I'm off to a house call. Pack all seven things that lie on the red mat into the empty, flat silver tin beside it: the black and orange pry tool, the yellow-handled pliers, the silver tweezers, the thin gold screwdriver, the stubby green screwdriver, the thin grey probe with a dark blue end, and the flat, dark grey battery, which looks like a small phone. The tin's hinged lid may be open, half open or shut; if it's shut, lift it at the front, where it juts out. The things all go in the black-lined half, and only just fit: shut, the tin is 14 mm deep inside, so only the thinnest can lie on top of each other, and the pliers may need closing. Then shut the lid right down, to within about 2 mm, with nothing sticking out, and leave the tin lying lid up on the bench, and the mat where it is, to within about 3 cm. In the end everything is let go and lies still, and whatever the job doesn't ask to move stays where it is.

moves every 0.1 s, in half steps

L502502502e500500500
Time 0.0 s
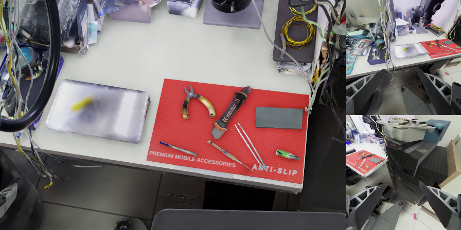C563 R609679304472558577593498536082e572662201 L410681312533558575592498461083e442663208

L502508509502498500500e502500498
L507516520502496502500e507500497
L513526527502494502500e509500496
L518530534504492501500e512498492
L524534537504490501500e514498490
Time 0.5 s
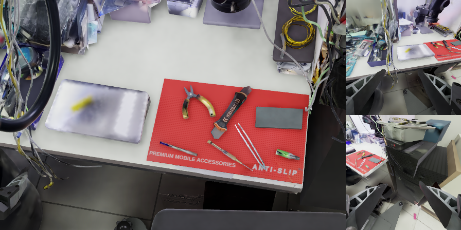C563 R609679304472558577593498536082e572662201 L411686319527556579594501467083e443663207

L529540540504488501500e516498491
L537540542504488501500e518498489
L541540540504486501500e520498490
L546538537506484499500e523496488
L549538532505482497500e523496486
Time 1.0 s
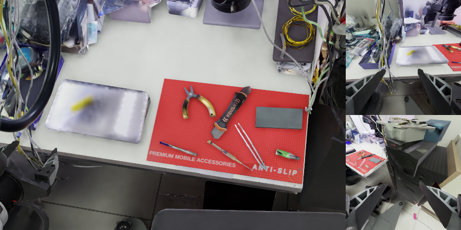C563 R609679304472558577593498536082e572662201 L419696330513552584598504482083e448662205

L552538526503482496500e523496488
L553534522503480496500e523496488
L554530516503480496500e523494488
L553528510501480496500e523494488
L550524503501482496500e520494490
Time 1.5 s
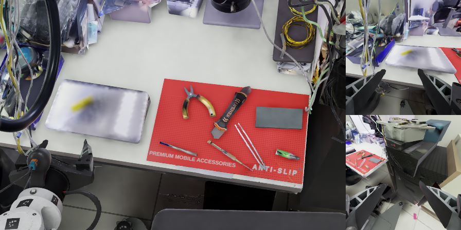C563 R609679304472558577593498536082e572662201 L430703335497550587600503502083e453661202

L547520499501482496500e518494489
L542518494499484496500e518494489
L538516491499486494500e516494491
L530512491499488496500e511496494
L524508492498492498500e509496496
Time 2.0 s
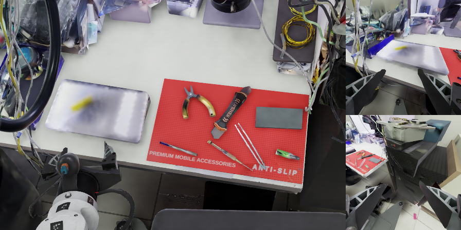C563 R609679304472558577593498536082e572662201 L438707333486551585599501516083e457660200

L517504497e507498497
L509502498e502500498
hold
hold
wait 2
L500500500500498500460
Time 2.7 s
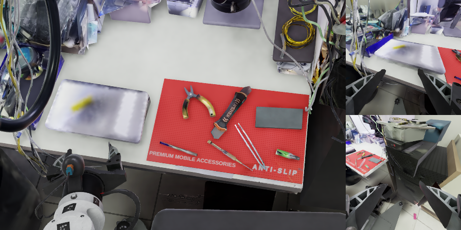C563 R609679304472558577593498536082e572662201 L439707333485551585599500517076e457660199

L500500500500498500460
L502500500500500498460
L500500500500500500460
L498498500500500500463
L498498500500500500479
